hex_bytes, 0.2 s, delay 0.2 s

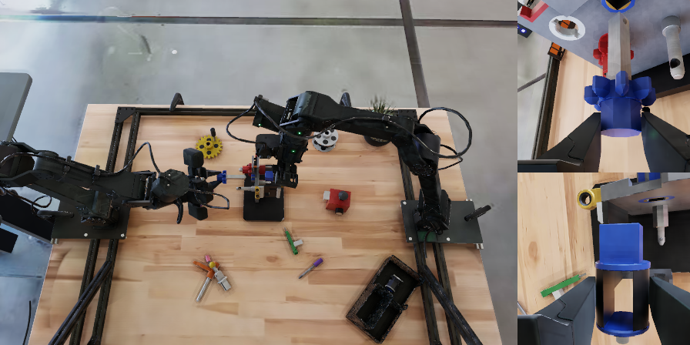R 52 850 372, -23 94 -25, 8 28 96, 27. L -115 904 389, 73 48 49, 1 70 -72, 20. Camera 1030, 0 91 41, 100 0 0

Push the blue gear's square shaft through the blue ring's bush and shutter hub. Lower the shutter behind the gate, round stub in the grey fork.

80080A80280380180DFFF800800800800800800FFF
